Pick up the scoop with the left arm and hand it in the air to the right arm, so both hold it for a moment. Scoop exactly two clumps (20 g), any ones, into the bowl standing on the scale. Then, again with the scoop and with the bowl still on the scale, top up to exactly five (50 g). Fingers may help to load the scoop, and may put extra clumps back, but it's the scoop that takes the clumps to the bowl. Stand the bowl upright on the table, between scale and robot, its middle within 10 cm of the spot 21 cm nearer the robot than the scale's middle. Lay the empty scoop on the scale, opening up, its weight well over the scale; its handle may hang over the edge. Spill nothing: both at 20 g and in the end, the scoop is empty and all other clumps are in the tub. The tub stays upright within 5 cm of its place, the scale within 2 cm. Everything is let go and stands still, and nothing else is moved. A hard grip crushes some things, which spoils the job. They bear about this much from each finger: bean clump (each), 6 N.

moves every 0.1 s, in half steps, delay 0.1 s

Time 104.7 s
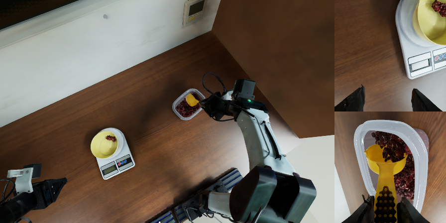C572 R537655309452578540548562438018 L402645233516591539596476517049

R500522466515514442490
R502522462517516443490
R502524462518516444490
R506524463517518446490
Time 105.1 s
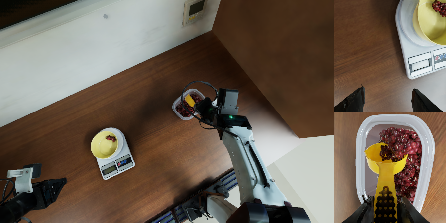C572 R532656306472581552563556447018 L402645233516591539596476517049

R508522464517518446490
R509512466516518452490
R510502469514518457490
R505490469514516465490
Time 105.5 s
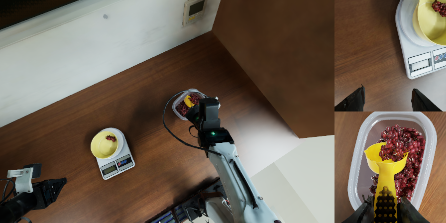C572 R528657302491578562575546452018 L402645233516591539596476517049

R500482470517512468490
R495484470523508465490
R492490468530506461490
R495502463530504457490
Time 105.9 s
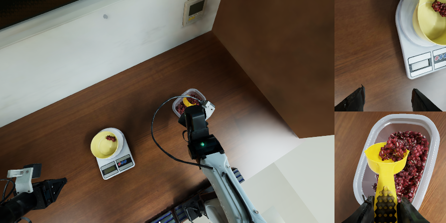C572 R523654300502571570581540458018 L402645233516591539596476517049

R502506462529502454490
R516506470520506463490
R518506471520506463490
R516502474522504467490
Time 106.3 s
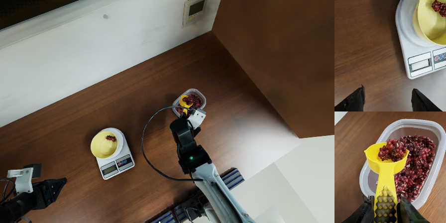C572 R519654297509559580589532466018 L402645233516591539596476517049

R511506472521502466490
R520508475511506472490
R518510475511506472490
R515510476516504470490
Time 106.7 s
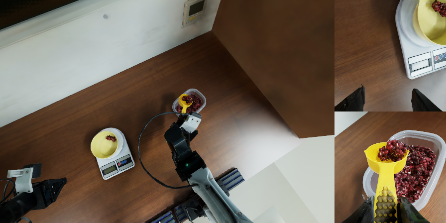C572 R517653295513549586593525472018 L402645233516591539596476517049

R512518473515502467490
R518524471511502467490
R519522472508504468490
R521518477504506475490
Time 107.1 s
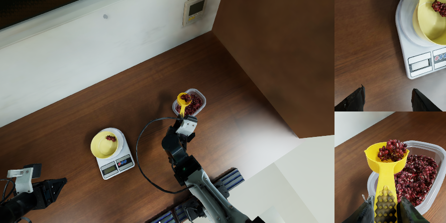C572 R515653294514537592595519477018 L402645233516591539596476517049

R523518478499506481490
R524516481498508487490
R521514482498506490490
R518514483499506493490
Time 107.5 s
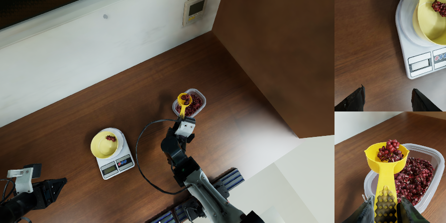C572 R515653294516535592596514478018 L402645233516591539596476517049

R518514483499506493490
R518514483498506495490
R518516483498506495490
R518514483498506495490
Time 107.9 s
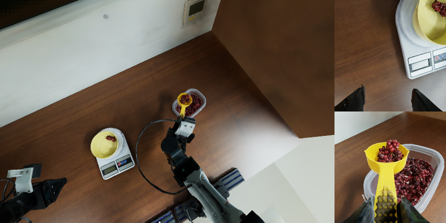C572 R515653294516535592597513478018 L402645233516591539596476517049

R518514483498506495490
R518514483498506495490
R518514483498506495490
R518514483498506495490
R514510487500506496490
R508502493
R505498496
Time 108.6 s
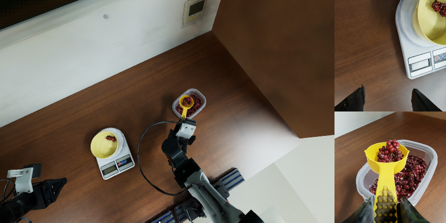C572 R517655292519536591597510476018 L402645233516591539596476517048

R502498496
hold
hold
R501496498497502505490
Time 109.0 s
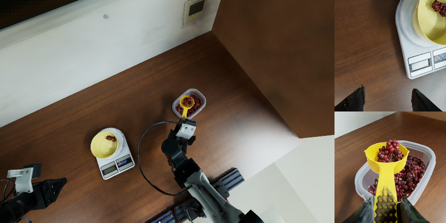C572 R517655292520536591596510475018 L402645233516591539596476517048

R500494500495504509490
R496482507490508522490
R488466518489512537490
R480448530491514552490
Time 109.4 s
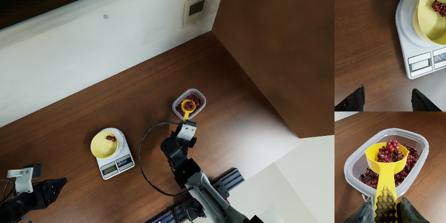C572 R519658289522543588596505473018 L402645233516591539596476517048

R480442537491518559490
R483446536489518562490
R483450536487518563490
R484452534485518562490
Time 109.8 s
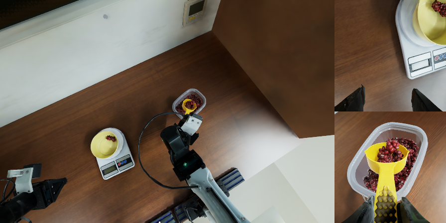C572 R520654292521559578590519461018 L402645233516591539596476517048

R483454536486516560490
R486458535484516560490
R488466535481516558490
R490472536479514557490
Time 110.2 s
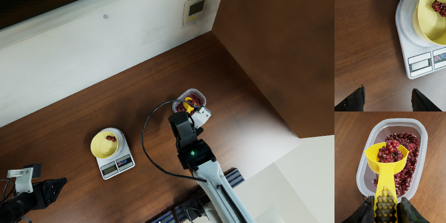C572 R521649295514570570580534450018 L402645233516591539596476517048

R492472536479514557490
R496472534478510558490
R497474532480506559490
R498476529481502560490
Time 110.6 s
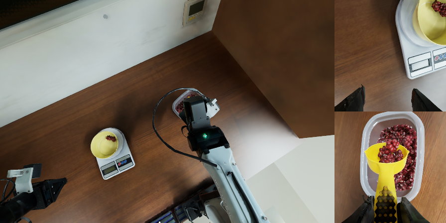C572 R525647299501583556562543435018 L402645233516591539596476517048

R498478526483498561490
R500478525485496562490
R500478525485494562490
R497478523488492557490
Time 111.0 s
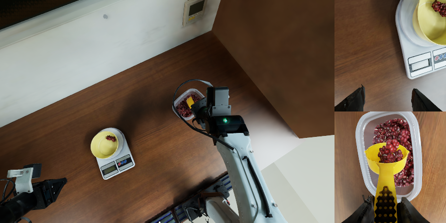C572 R529647301485587547548548427018 L402645233516591539596476517048

R494476524493490551490
R490474519497490539490
R488472518502490530490
R486472518505492521490
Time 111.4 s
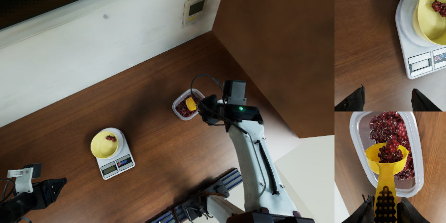C572 R532647303465585539536551422018 L402645233516591539596476517048

R487474516506494514490
R489476512506494510490
R490478510505496507490
R482478508512496495490
